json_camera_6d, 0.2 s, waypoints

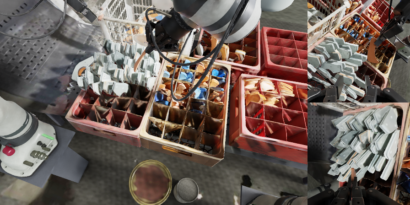R -15 -179 573, -59 27 76, 79 41 46, 4. L -201 -278 557, 66 55 51, 23 50 -83, 43. Camera 718, 0 -53 -85
{"right": {"position": [-0.015, -0.179, 0.573], "rotation": [0.184, -0.871, 0.456, 0.788, 0.408, 0.461], "gripper": 0.004}, "left": {"position": [-0.201, -0.278, 0.557], "rotation": [0.719, -0.666, -0.199, 0.232, 0.499, -0.835], "gripper": 0.043}}

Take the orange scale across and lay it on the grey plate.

{"right": {"position": [-0.042, -0.197, 0.581], "rotation": [0.248, -0.840, 0.483, 0.728, 0.490, 0.480], "gripper": 0.000}, "left": {"position": [-0.172, -0.263, 0.563], "rotation": [0.716, -0.660, -0.227, 0.199, 0.504, -0.841], "gripper": 0.044}}
